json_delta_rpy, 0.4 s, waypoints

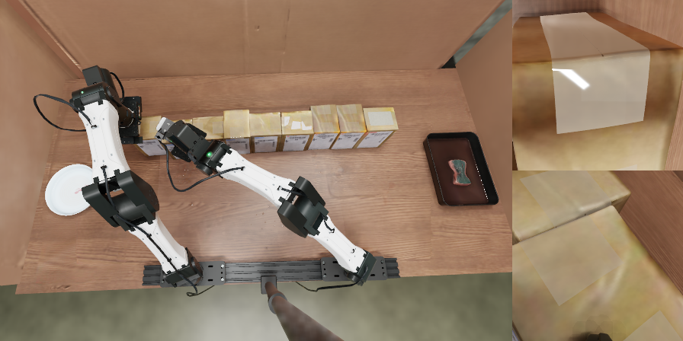R 415 280 156, 61 53 -59, 77 -56 31, 0. L 445 406 175, 26 3 -96, 96 3 27, 93. Camera 34 43 908, 32 0 -95, -3 -100 -1

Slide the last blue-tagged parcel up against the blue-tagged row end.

{"right": {"position": {"x": -0.9, "y": -0.9, "z": -10.6}, "rotation": {"roll": -1.0, "pitch": 0.9, "yaw": 0.0}}, "left": {"position": {"x": -4.8, "y": -2.3, "z": -4.5}, "rotation": {"roll": 1.8, "pitch": -2.1, "yaw": 0.5}, "grip": 1.00}}
